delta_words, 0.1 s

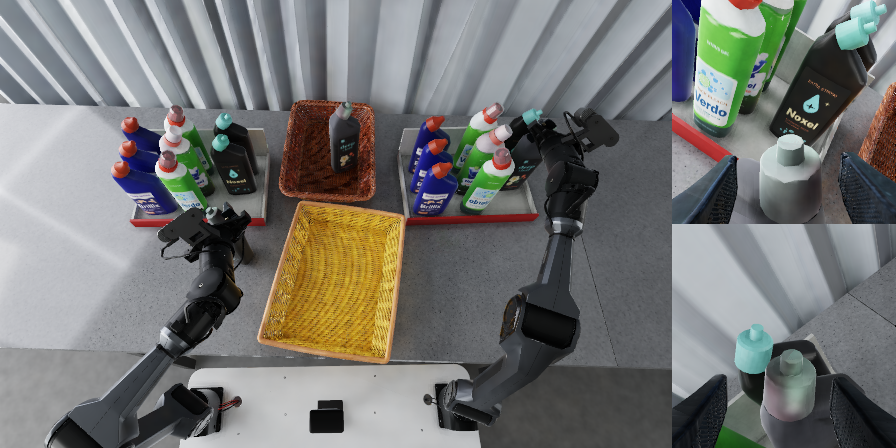R 474 662 543, 25 44 86, 77 45 -46, 56. L -242 697 353, -28 48 83, 82 -32 47, 57. Camera 926, 1 90 44, 100 -1 0

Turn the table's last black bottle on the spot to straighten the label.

R left 7 down 7 near 17 tipnear 2 tipleft 1 open 1 L down 2 away 3 tipaway 1 tipright 1 close 40
